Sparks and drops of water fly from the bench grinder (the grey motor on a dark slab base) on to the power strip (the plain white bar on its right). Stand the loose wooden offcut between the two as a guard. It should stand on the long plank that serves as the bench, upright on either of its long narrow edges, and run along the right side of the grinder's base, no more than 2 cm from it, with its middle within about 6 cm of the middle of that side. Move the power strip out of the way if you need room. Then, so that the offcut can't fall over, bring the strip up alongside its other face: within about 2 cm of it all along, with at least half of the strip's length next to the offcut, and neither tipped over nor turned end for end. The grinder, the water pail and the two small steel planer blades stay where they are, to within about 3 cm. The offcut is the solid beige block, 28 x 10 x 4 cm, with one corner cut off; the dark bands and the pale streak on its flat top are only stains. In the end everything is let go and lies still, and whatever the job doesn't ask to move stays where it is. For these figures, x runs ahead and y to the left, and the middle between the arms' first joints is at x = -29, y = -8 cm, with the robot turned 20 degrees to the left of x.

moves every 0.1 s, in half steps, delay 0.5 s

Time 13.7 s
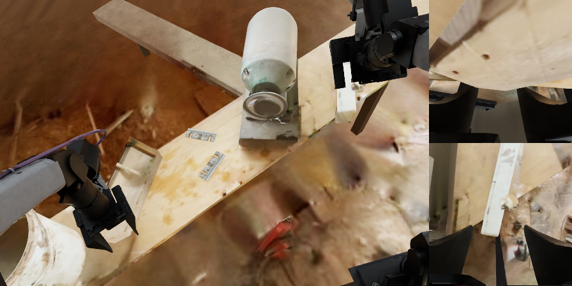C559 R562637364502578562600494506087 L421663283505598482581507558064

R440470455524466499500 L505442526509498513500
R442472457524468499500 L498414536511498511500
R439476451522468497500 L495400548516498509500
R437476448524466497500 L486412571520490507500
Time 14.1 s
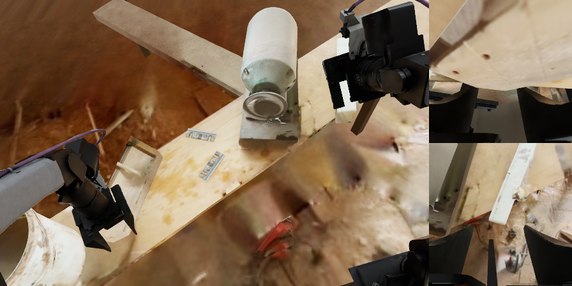C559 R556635354494571570597488521087 L421663283504598482582507557064

R435476448526464497500 L477428585518482505500
R439478453524468497500 L473444585514478505500
R438480455522468497500 L467472582508472502509
R438482455522470497500 L463490584506466500509
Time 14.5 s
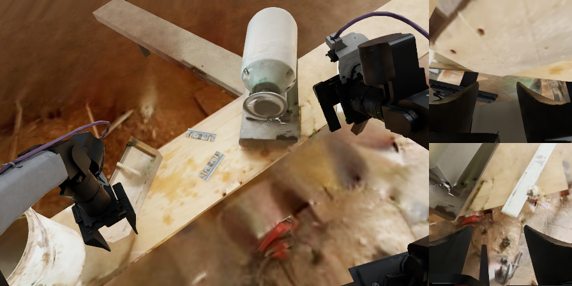C559 R550634345484564575592482535087 L423657283501598478582512556064

R439484453522470497500 L461494588508464498506
R435486452524468497500 L457496588508462498507
R433488450524468495500 L455496588508460498507
R439490453522470495500 L456496578508462498500
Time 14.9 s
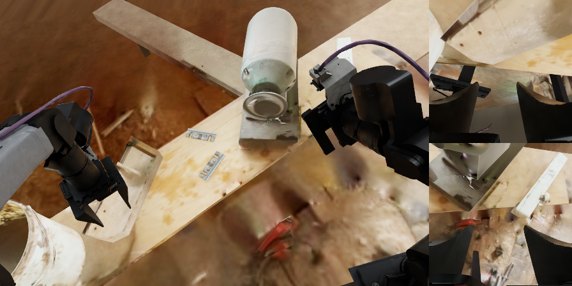C559 R541633335473555579583472548087 L422646296501599484577509563067

R437492452522470495500 L450502569508460498500
R431492450524468495500 L442506565510456497500
R438492455520472497500 L447504553508462498500
R438498455520470495500 L445506549508460498507
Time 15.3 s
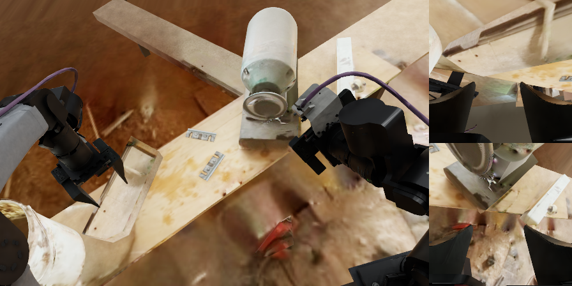C559 R533634328463548580574464556087 L417647308503599486566508575077

R433502452522468495500 L445506553508460498507
R438504455518470493500 L449504545508466498500
R439510453519470491500 L456504536506470498500
R431508448520468493500 L462500530506474498500
